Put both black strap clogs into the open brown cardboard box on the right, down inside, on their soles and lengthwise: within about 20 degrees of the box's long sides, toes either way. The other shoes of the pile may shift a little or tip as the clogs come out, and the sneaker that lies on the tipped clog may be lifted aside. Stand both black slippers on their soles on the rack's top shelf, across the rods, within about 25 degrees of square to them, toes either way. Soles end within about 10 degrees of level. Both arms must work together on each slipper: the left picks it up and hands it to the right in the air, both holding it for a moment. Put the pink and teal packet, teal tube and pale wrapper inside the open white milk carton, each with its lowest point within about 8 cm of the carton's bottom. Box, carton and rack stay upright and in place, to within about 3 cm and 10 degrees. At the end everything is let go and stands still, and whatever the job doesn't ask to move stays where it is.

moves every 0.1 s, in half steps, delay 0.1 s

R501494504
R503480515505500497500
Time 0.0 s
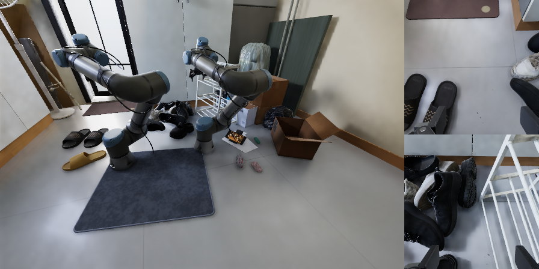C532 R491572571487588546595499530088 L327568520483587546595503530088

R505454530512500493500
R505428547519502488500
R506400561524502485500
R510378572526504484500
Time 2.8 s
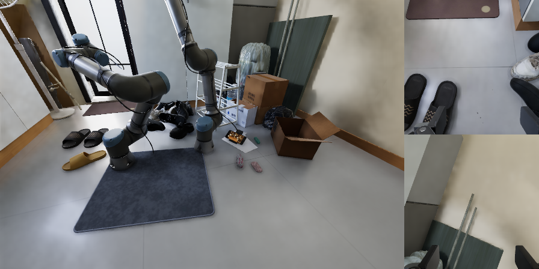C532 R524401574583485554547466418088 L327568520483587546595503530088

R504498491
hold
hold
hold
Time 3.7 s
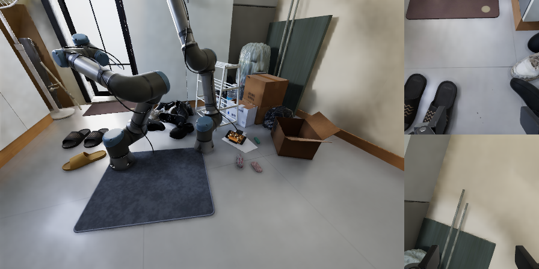C532 R535401564587490548544473414088 L327568520483587546595503530088

R714560341513518548500
R773630304512522571500
R744624328510520564500
R734684336501518574500
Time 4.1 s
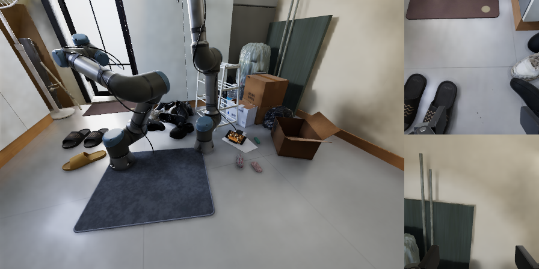C532 R579416532591519536538496407088 L327568520483587546595503530088

R732766337494512593500
R704740361495508583500
R645764391490498584500
R604792409486488593500
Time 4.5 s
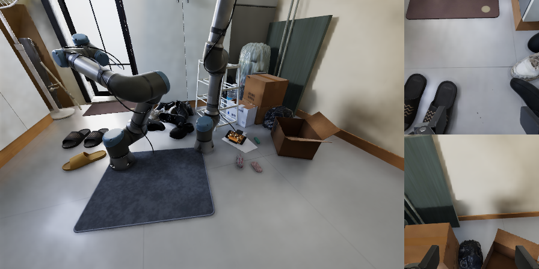C532 R616455506573561529529510405088 L327568520483587546595503530088

R588762422486490583500
R535724447486484575500
R508704459489478573500
R498732456488470584500
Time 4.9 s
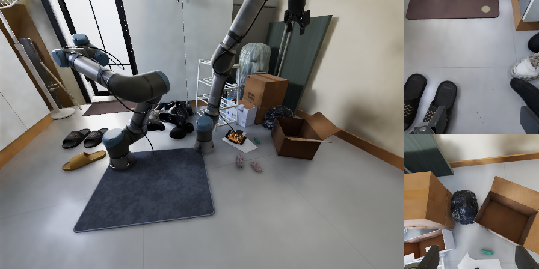C532 R628501493531591527529518406088 L327568520483587546595503530088

R488636474494478552500
R490558489497490522500
R499514498499498506500
hold
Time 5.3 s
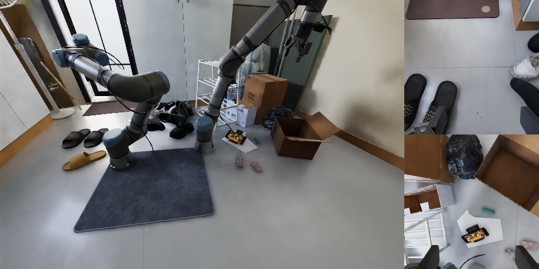C532 R627525489498597525534524409088 L327568520483587546595503530088

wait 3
R500500498
R506506491500498500500
R511516480502494500500
R520528468503490503500
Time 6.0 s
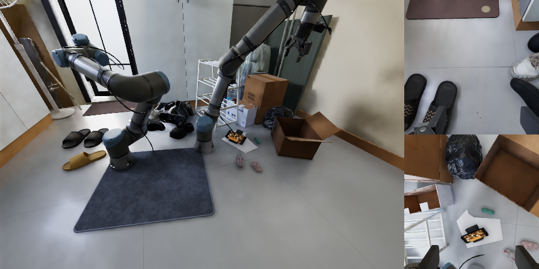C532 R628525489498597524534523409088 L327568520483587546595503530088

R525540457503486503500
R529550447504482501500
R529560437506480501500
R530566427508478502500
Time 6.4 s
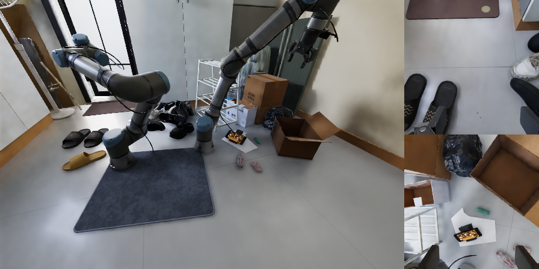C532 R632533480495596526543526413088 L327568520483587546595503530088

R531574421508476502500
R529586412510474500500
R525594405512472501500
R518600399515470499500
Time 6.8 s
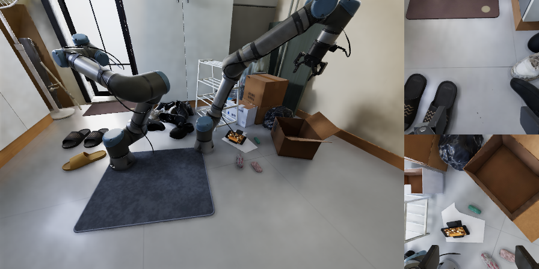C532 R637544468490595529554530421088 L327568520483587546595503530088

R512606396515468499500
R505614394517468498500
R495618392519466496500
R486622394522466495500
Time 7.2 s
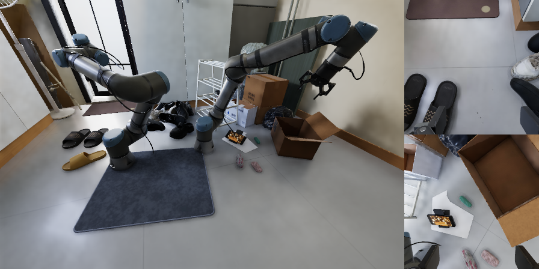C532 R640566447484592537570537439088 L327568520483587546595503530088

R475624396524466493500
R467628398525468491500
R457628403525468490500
R449628410526468488500
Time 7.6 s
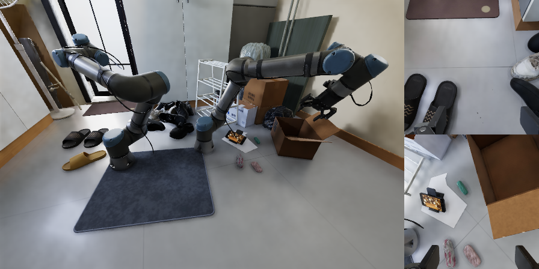C532 R635588429480587546583540461088 L327568520483587546595503530088

R443624419528470486500
R436622425528472484500
R431618434528472484500
R427614444527474482500
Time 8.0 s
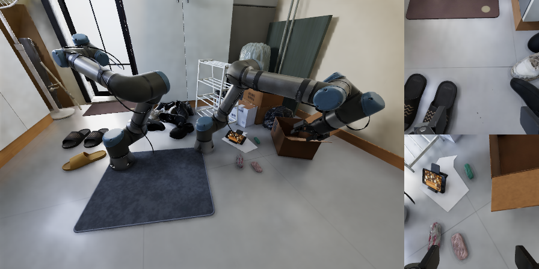C532 R625610414478580556592537484088 L327568520483587546595503530088

R425608453527476480500
R424602464525478479500
R427596470525480479500
R429588477524480479500
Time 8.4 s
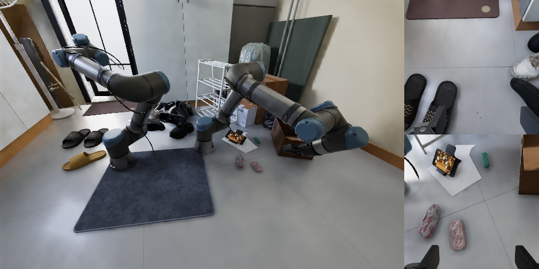C532 R612630406478573565597526504088 L327568520483587546595503530088

R432578484522484478500
R436570491519486480500
R441562496518488484500
R449554498516488485500
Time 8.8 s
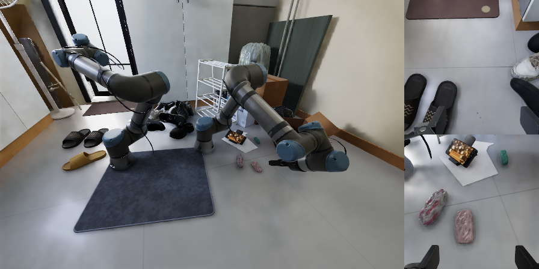C532 R601642403480567571598513515088 L327568520483587546595503530088

R457544500513490487500
R465534502511494488500
R475526502508496492500
R483516502505498495500
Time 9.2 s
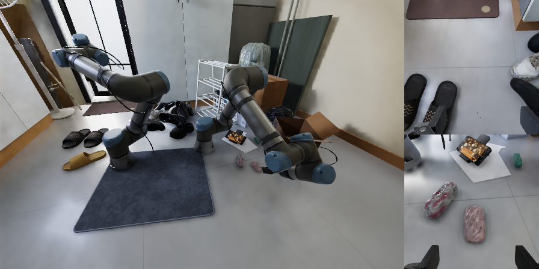C532 R593650403481563575597503523088 L327568520483587546595503530088

R494508501
R496502501
hold
hold
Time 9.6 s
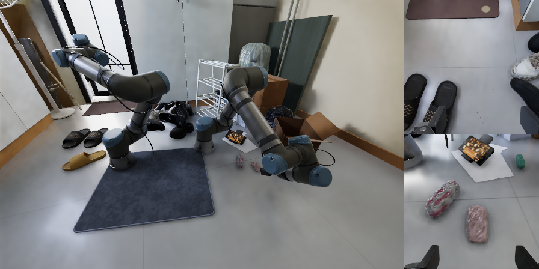C532 R591652403481562577597500524088 L327568520483587546595503530088

hold
R495524519500502500500
R487576563500506500500
R477616606500512500500
R477602606500510500500
R488552559
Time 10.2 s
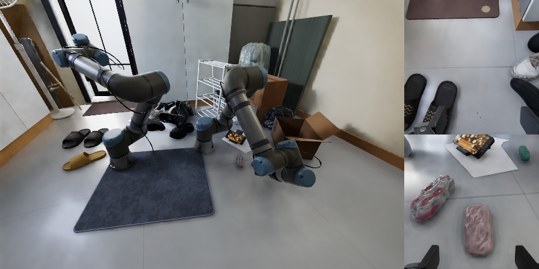C532 R589664412484561577598500520088 L327568520483587546595503530088

R498512516
hold
hold
hold
R502498500500500500460
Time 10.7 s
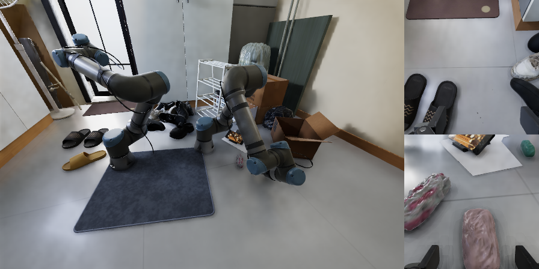C532 R587670420486561578598500518088 L327568520483587546595503530088

R502498500500500500460
R502500499500500500460
R500500498500500500460
R500500500500500500460
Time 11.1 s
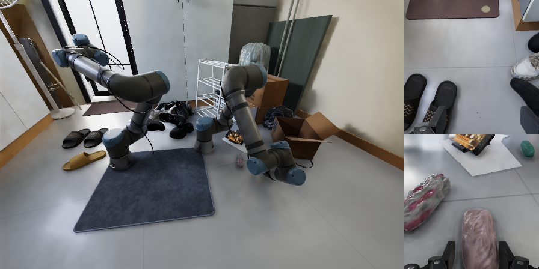C532 R587670420486561578598500518055 L327568520483587546595503530088

R500500502500500500460
R500502500500500500463
R500502500500500500463
R500500500500500500463
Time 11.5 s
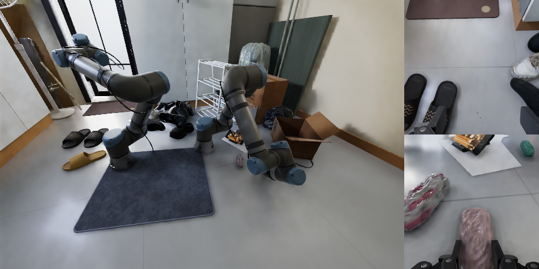C532 R587670420486561578598500518038 L327568520483587546595503530088

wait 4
R500476492
R502452484
R506414475
R511394472496498499490
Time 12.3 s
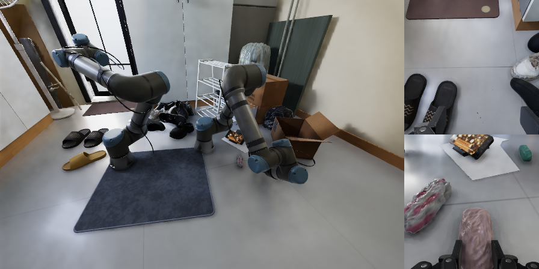C532 R588665418486561578598500518038 L327568520483587546595503530088

R527392500484488498490
R541404534472480497490
R550418565466474496490
R549422571466476494490
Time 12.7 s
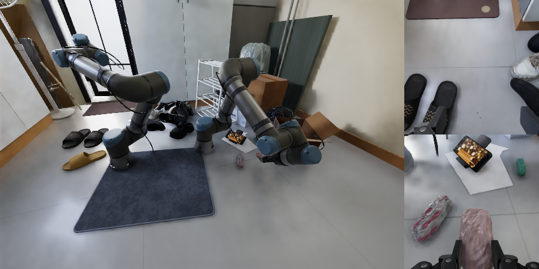C532 R593647420480570569597502526038 L327568520483587546595503530088

R544426576467476492490
R541426580465476490490
R535426586466476488490
R532424590466478486490
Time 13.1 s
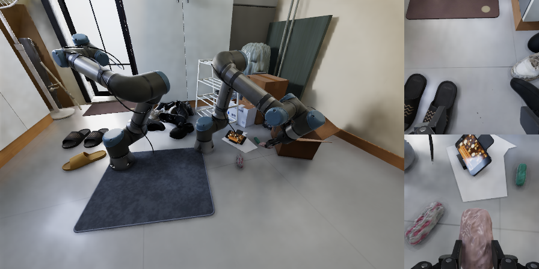C532 R601633434476584549592504540038 L327568520483587546595503530088

R525424592467478484490
R521424593467480482490
R513426593470480480490
R508424594472482479490
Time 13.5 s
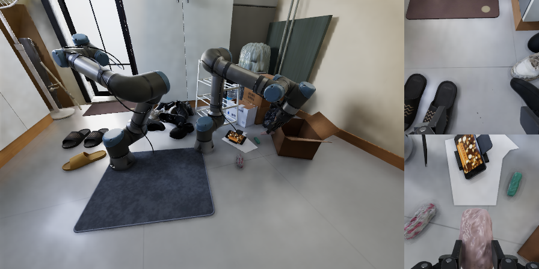C532 R606619450480594527586504551037 L327568520483587546595503530088

R502438579478484480490
R499450564483488484490
R498476533492494492490
R499490514
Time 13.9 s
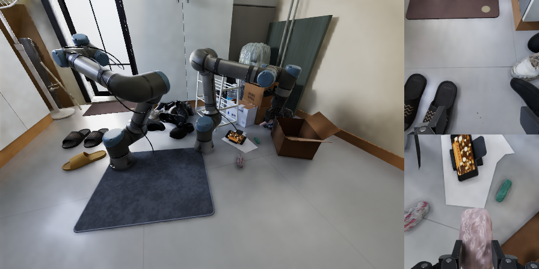C532 R607608464489599513581502558037 L327568520483587546595503530088

hold
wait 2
R507502514502494499490
R529502552506478493490
R556504610510454484490
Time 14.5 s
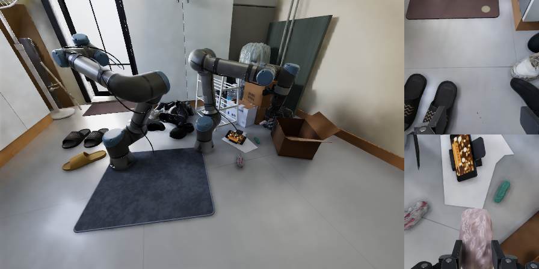C532 R607608465490599512581501559037 L327568520483587546595503530088

R574504672514430475490
R574504727520412470490
R556500774524400467490
R528496807527392465490
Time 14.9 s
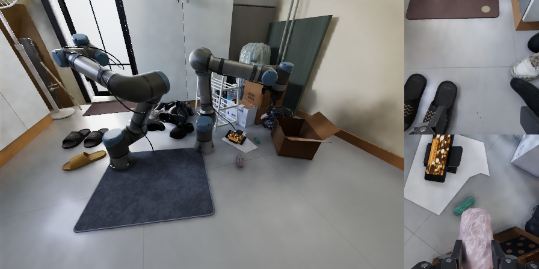C532 R619609498498598519545484588037 L327568520483587546595503530088

R507496703518428477490
R482492707520428478490
R455488726522424475490
R456490701520432478490
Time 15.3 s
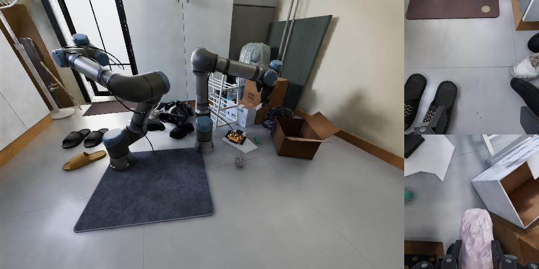C532 R621608533501595530501470595037 L327568520483587546595503530088

R440490675519440482490
R428490666518442484490
R407488694521432480490
R437490619513458487490
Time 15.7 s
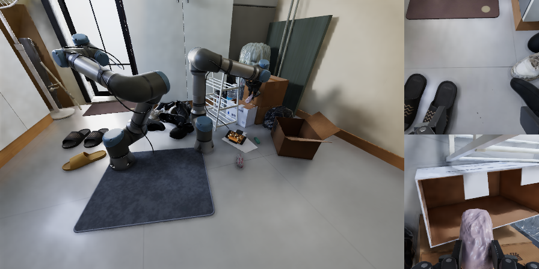C532 R608606577496590544449460577037 L327568520483587546595503530088

R472494551508482494490
R493498511
R500500500
hold
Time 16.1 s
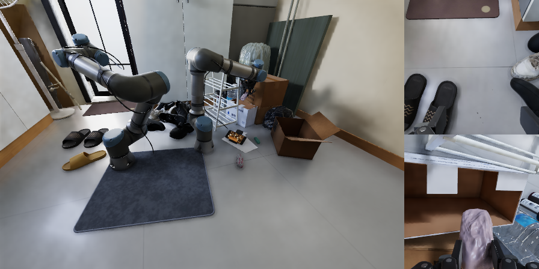C532 R602606588494588548438459567037 L327568520483587546595503530088

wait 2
R506556501494500507490
R509686498484498523490
R495802488473498537490
R486728489481498528490
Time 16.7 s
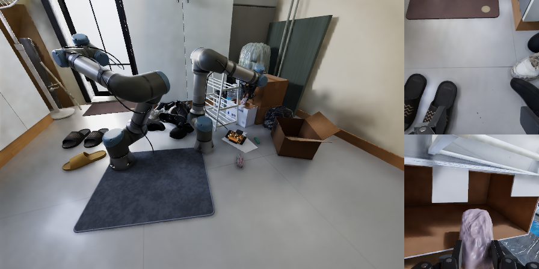C532 R603624587487590543441458569037 L327568520483587546595503530088

R477654486487498520490
R487558493496498507490
R491546494496500507490
hold
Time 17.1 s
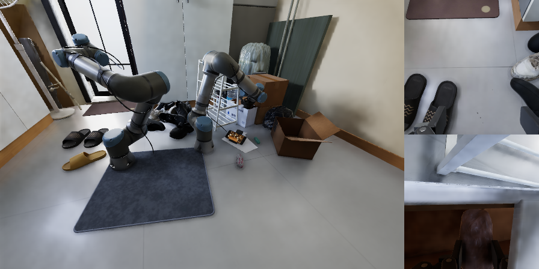C532 R600652585476590535446457572037 L327568520483587546595503530088

hold
hold
hold
R500500500500500500514
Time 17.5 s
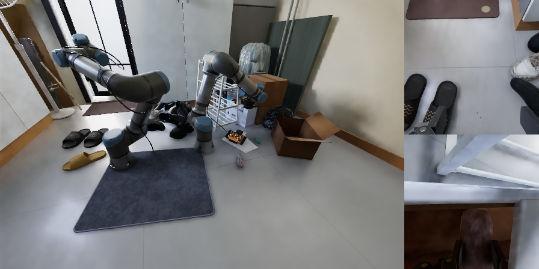C532 R600652585475590535446457572037 L327568520483587546595503530088

R500500500500500500511
R500500500500500500511
R500500500500500500508
hold
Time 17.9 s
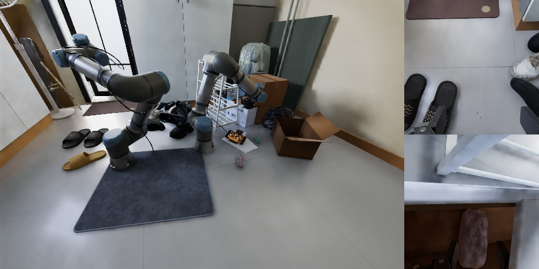C532 R600652585475590535446457572049 L327568520483587546595503530088

hold
hold
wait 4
R500478502
R501458502
